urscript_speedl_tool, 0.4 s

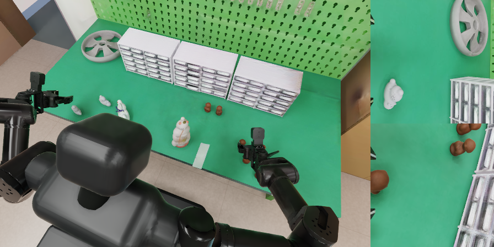R 299 969 439, -3 71 70, 100 0 4, 57. L -601 853 655, 29 64 71, 93 -1 -37, 81. Camera 1040, 0 87 50, 100 0 0

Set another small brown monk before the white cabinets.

speedl(in_tool([-0.002, 0.000, 0.093, 0.00, 0.00, 0.00]), a=5) # right
rq_move(117) # right
speedl(in_tool([0.000, 0.000, 0.000, 0.00, 0.00, 0.00]), a=5) # left
rq_move(61) # left
